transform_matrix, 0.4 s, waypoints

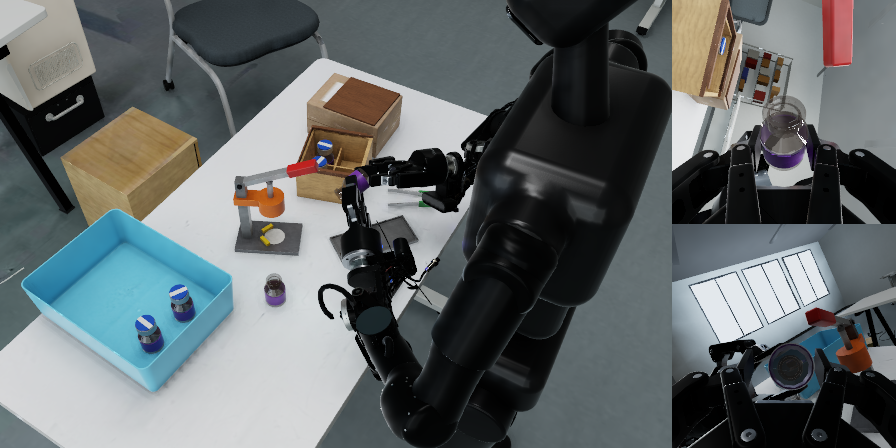R 336 -46 205, 60 78 17, 76 -48 -44, 60. L 347 -21 191, 57 -82 12, 18 26 95, 42. Camera -55 756 1068, 33 -58 -75, -86 -50 1
right matrix: 0.260 0.758 0.599 0.336 -0.395 -0.483 0.782 -0.046 0.881 -0.439 0.174 0.205; gripper: 0.060
left matrix: 0.806 0.176 0.565 0.347 0.514 0.264 -0.816 -0.021 -0.293 0.948 0.122 0.191; gripper: 0.042

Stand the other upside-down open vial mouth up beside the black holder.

right matrix: 0.263 0.746 0.612 0.339 -0.392 -0.497 0.774 -0.048 0.882 -0.443 0.162 0.203; gripper: 0.062
left matrix: 0.808 0.172 0.564 0.347 0.513 0.267 -0.816 -0.022 -0.291 0.948 0.127 0.194; gripper: 0.000
